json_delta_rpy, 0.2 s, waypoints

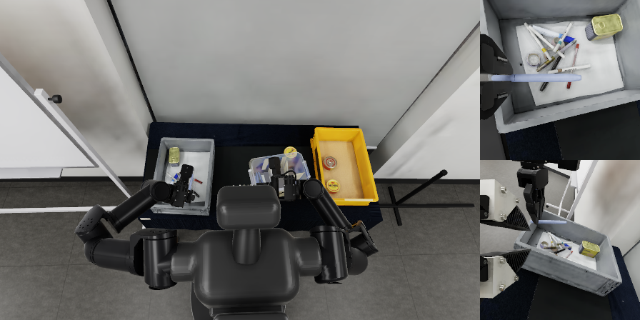R 369 50 239, 21 78 -59, 31 -63 -71, 35. L 366 246 169, 30 0 -95, -22 -97 -7, 8. Camera -124 36 1492, 46 -3 -89, -2 -100 2

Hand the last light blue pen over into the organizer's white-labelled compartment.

{"right": {"position": {"x": -17.3, "y": 31.2, "z": 3.2}, "rotation": {"roll": 4.1, "pitch": 0.0, "yaw": 1.0}, "grip": 0.43}, "left": {"position": {"x": -13.9, "y": -29.1, "z": 7.9}, "rotation": {"roll": -2.5, "pitch": -2.6, "yaw": 9.0}, "grip": 0.00}}
